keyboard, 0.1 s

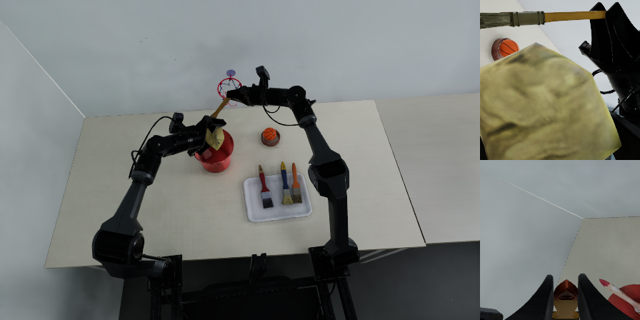R -41 728 640, -93 23 28, 33 86 39, 18. L -92 738 492, 68 48 55, 44 -87 22, 85. Camera 1071, -2 88 47, 100 2 0

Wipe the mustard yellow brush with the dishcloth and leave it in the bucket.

R> x1 L> a4 r1 s1 k1 q1 x15
